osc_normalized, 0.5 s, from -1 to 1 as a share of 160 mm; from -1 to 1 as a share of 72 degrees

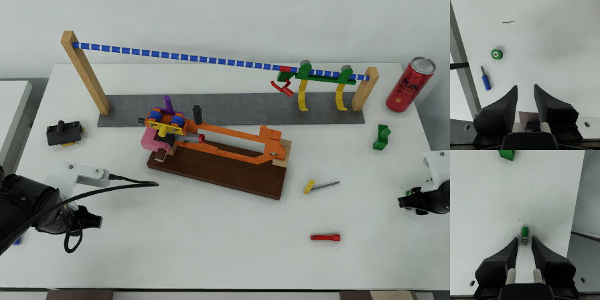R 263 -408 15, 25 4 -97, 11 -99 -1, 24. L 197 310 72, 17 19 -97, -8 -98 -20, 29. Camera -4 -7 705, 50 2 -87, 1 -100 -1

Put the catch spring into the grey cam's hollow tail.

[0.003, -0.001, 0.003, 0.000, 0.000, 0.000, 1.00, 0.000, 0.000, 0.000, 0.000, 0.000, 0.000, 0.33]
